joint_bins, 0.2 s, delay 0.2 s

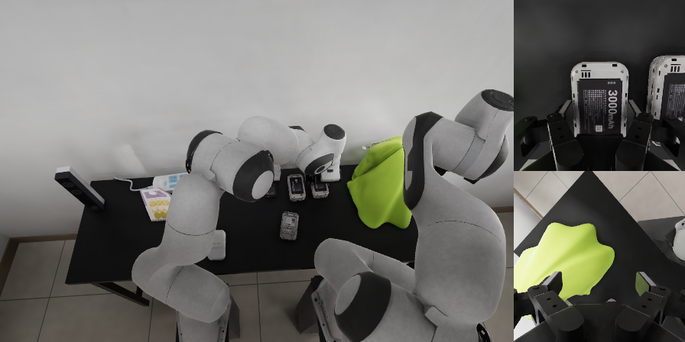R joints -26 -44 -14 -148 -10 106 55, 241 -461 351, 2 -2 -100, -72 70 -3, 85. L joints -29 37 -19 -109 18 143 76, 424 -231 34, 0 -1 -100, 0 100 -1, 59. Camera -169 33 1129, 52 -1 -85, -6 -100 -2

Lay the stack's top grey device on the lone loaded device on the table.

128 128 128 128 128 128 128 255 128 128 128 128 128 128 128 77
